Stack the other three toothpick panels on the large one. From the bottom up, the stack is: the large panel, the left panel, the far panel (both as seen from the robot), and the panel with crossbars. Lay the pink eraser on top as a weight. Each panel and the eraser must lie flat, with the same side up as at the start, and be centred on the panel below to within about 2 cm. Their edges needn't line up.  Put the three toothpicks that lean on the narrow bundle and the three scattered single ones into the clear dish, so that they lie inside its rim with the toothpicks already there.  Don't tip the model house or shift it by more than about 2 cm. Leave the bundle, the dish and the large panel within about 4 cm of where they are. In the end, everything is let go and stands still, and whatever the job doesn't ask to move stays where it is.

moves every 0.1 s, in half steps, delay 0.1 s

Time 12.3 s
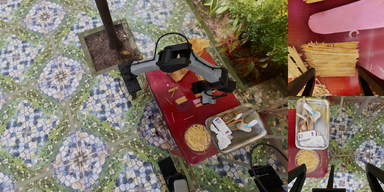C576 R608649213541590516541498409098 L585722321495599516402499479074

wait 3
L499484497
L499472497
L498466499
L501460498
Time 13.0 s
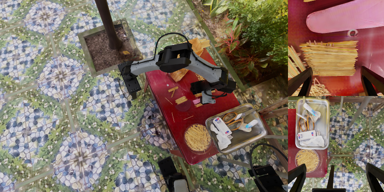C576 R608649213541590516541498409098 L584722321493598516402497479078

L512446496495490496500
L520434497492480493500
L541436499483456489500
L551450503475434488500
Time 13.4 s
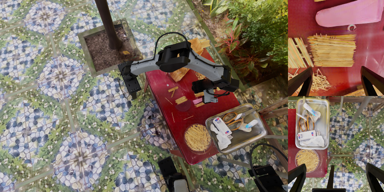C576 R608649213541590516541498409098 L586716322495599515403499474078

L561470503467412485500
L562500501463400485500
L562522495462394483500
L573528488462390476500
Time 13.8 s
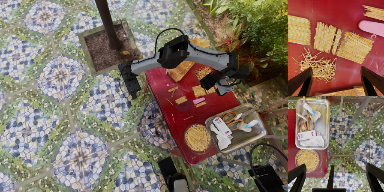C576 R608649213541590516541498409098 L595708325503600501421503438078

L585522486468388466500
L594514490471386458500
L601502495479384451500
L611484501486382443500
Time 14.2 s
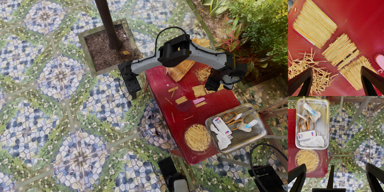C576 R608649213541590516541498409098 L603715325517598495471500404078

L613468504493390441500
L607460506499398442500
L586466500501420453500
L569474499502440462500
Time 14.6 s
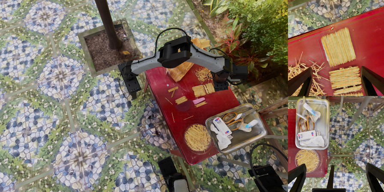C576 R608649213541590516541498409098 L613713327537593509519502402078

L553484502502460473500
L538500502501476481500
L528510500503486488500
L526510495502492490500
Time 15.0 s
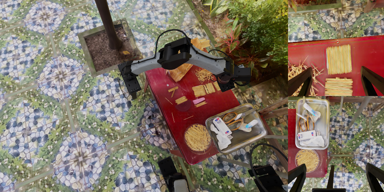C576 R608649213541590516541498409098 L617710328543589515534500406078

L524512494501494492500
L523512492500496494500
L520510493
L516500493
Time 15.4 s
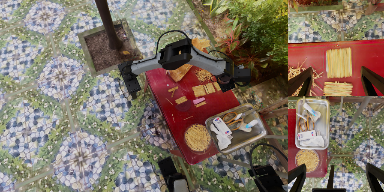C576 R608649213541590516541498409098 L619713328543589517536500407078

L510492496
L507490498
L503494499
hold
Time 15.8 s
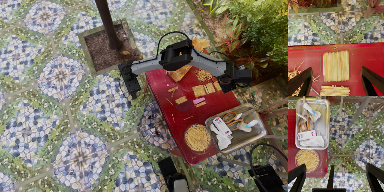C576 R608649213541590516541498409098 L620712327545588517536499407078

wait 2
L496510500500498500500
L494522500
L492540499500496500500
L487558499
L487558499
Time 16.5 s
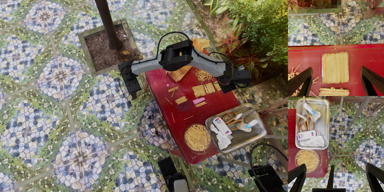C576 R608649213541590516541498409098 L620714327546587517537499407078

L491554501
L493548502
L491546501
L490542503
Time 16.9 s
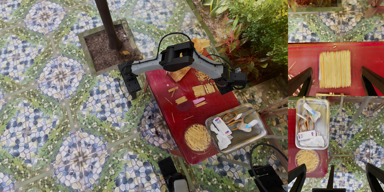C576 R608649213541590516541498409098 L620719327547587517538498407078

L488538502
L488532504502498505495
L486528503502498505495
L486528503502498507494
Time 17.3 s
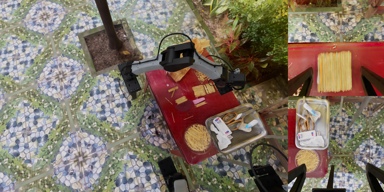C576 R608649213541590516541498409098 L621720327547586518538498407076

L486526503502500507494
L486526503502500507494
L486522503502500507494
L488516502500500504494
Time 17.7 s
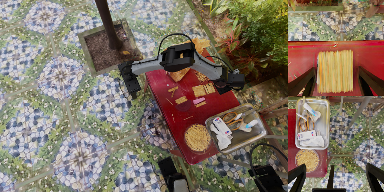C576 R608649213541590516541498409098 L620722327546587518538499408066

L493510502501500503494
L493510502501500503494
L491510501499500504494
L491510501499500504494
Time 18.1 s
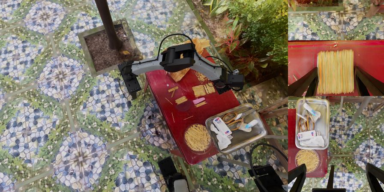C576 R608649213541590516541498409098 L620722327547586519538499408059

L490510503498500506494
L489510500498502506494
L490510498498502506494
L489510496500502506495
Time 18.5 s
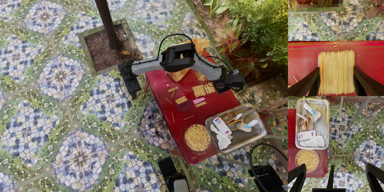C576 R608649213541590516541498409098 L620722327547586519539499408054

L488510497500502506495
L496500500500502506507
L503490503500502506500
L507466503
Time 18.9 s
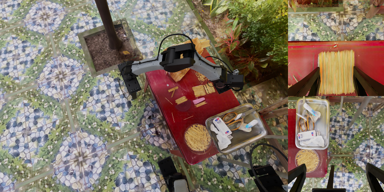C576 R608649213541590516541498409098 L620722327547586519539499408054

L512444503
L510434502
L513422501
L518432503499500491500
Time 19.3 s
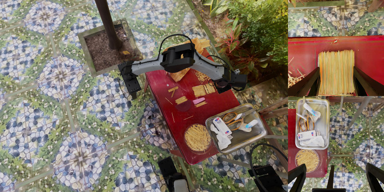C576 R608649213541590516541498409098 L618720326540590518538502407054

L523436501499500487500
L530434499498500482500
L534436501499500480500
L534434501499500480500
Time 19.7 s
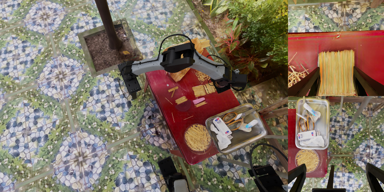C576 R608649213541590516541498409098 L616720326537591519538503407054

L536434501499500480500
L534438501499500480500
L527446502500500485500
L516460502500500489500
L512474503501500492500
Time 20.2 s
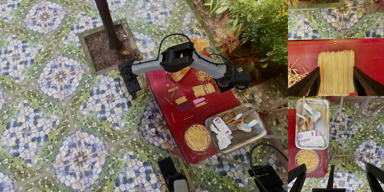C576 R608649213541590516541498409098 L619715326542589518538501407054

L505488504
L502500505
L500506504
L499506504
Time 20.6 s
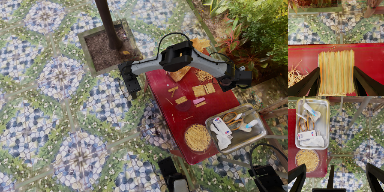C576 R608649213541590516541498409098 L621712326545587518537499407054

L499506502
L497506501
L497508501
L498506499
L498508499
L496508499
L496508499
L483506495
L471504493499504502500
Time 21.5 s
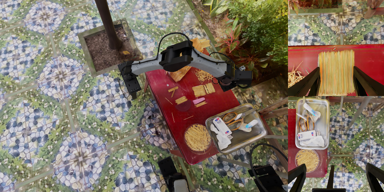C576 R608649213541590516541498409098 L621712326545587518538500407054

L436498483499508502500
L416482469499514497500
L402474459497518492500
L403474446496522488500
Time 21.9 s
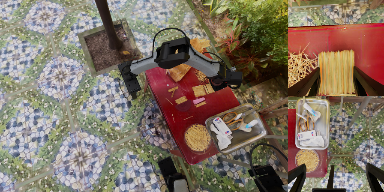C576 R608649213541590516541498409098 L605715327541589518535504406054

L406488443494522487500
L408504449495522491500
L433508458495518491500
L456506463494514493500
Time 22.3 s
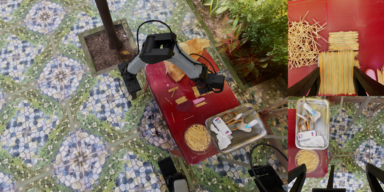C576 R608649213541590516541498409098 L587715321544589514525503403054

L486512471492510493500
L501522477494506493500
L503528482495504496500
L503532482494504498500
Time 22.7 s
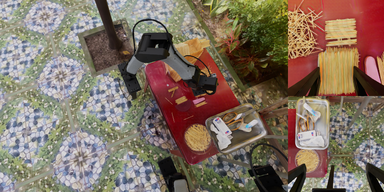C576 R608649213541590516541498409098 L585716320547587513523502403054

L500528483496504500500
L498528484497504503500
L493526484498504506500
L491528486497504507500
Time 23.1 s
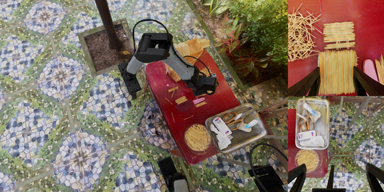C576 R608649213541590516541498409098 L586717319550586512523500403054

L491528486497504507500
L491528486497504507500
L490526487497504507500
L493516491
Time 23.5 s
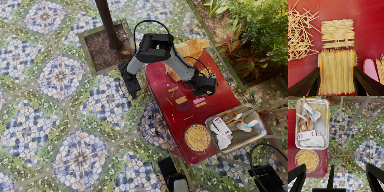C576 R608649213541590516541498409098 L586719318548587511522500402054

L498506495
hold
hold
L500500500500500500515
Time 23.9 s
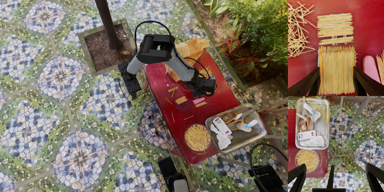C576 R608649213541590516541498409098 L585720318547588510521499402054

L500498500500500500515
L500498500501500498509
hold
hold
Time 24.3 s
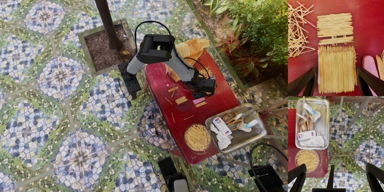C576 R608649213541590516541498409098 L585720317548587509521499402067

hold
L501486503
L501472503
L501462503
L503452503502498501500
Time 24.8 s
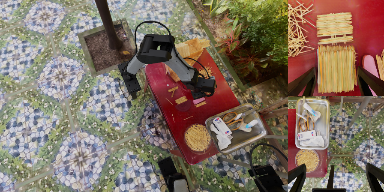C576 R608649213541590516541498409098 L585721318547588510521499402067

L534436507500494500508
L563424510498492499508
L586438517497490501510
L586476528499488508506
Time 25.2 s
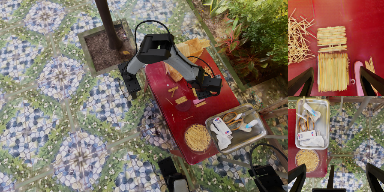C576 R608649213541590516541498409098 L591712316549587509522498402076

L554512532502488518505
L528520526502490518500
L505510515500494515500
L498496510499496508500
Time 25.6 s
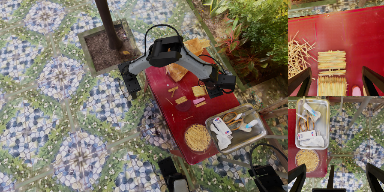C576 R608649213541590516541498409098 L602712319544589512526500404082

L498494510499496504500
L500494511
L501494509
L501494509
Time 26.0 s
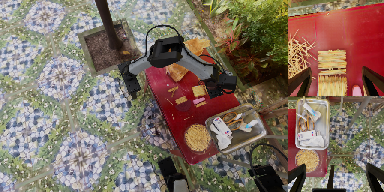C576 R608649213541590516541498409098 L602712319543590512526500404082

L503492510
L504492506
L503496503
hold
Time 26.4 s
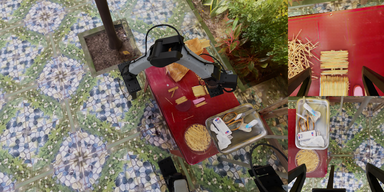C576 R608649213541590516541498409098 L602711320542590512528500404082

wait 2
L492512499
L484524498
L479542498
L477552497
L489542496
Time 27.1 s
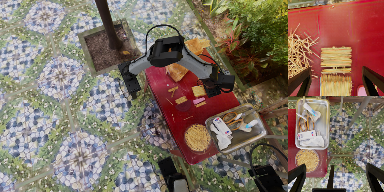C576 R608649213541590516541498409098 L599717321540591513529501404082

L498532493498500493500
L503526493498500493500
L502528494
L498530495
